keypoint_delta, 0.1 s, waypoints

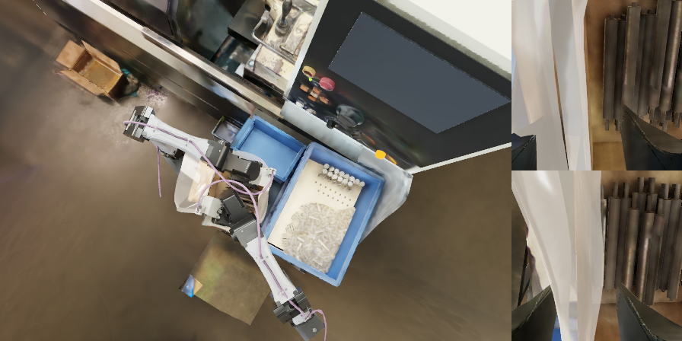R -90 1135 8, -46 87 17, 30 -3 95, 39. L -33 1157 145, 46 87 -14, -30 0 -95, 39. Camera 1299, 0 99 14, 100 0 0

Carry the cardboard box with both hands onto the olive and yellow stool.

R501517501510504499504508482 L504508500499502508494502492
